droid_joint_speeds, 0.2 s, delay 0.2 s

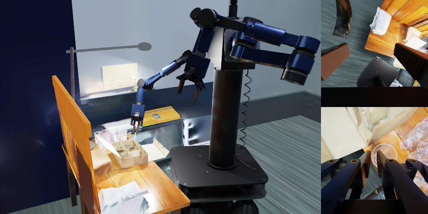R joints 137 -128 -56 -19 60 -118, 474 -202 79, 16 45 -88, 97 -24 6, 12. L joints -21 -41 -143 79 -88 109, 275 463 529, 29 2 -96, 61 -77 17, 75. Camera 519 1712 949, -10 -93 -34, -99 11 0

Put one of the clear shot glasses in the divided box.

[0.00, 0.00, 0.00, 0.00, 0.00, 0.00, 1.00, 0.00, 0.00, 0.00, 0.00, 0.00, 0.00, 0.00]
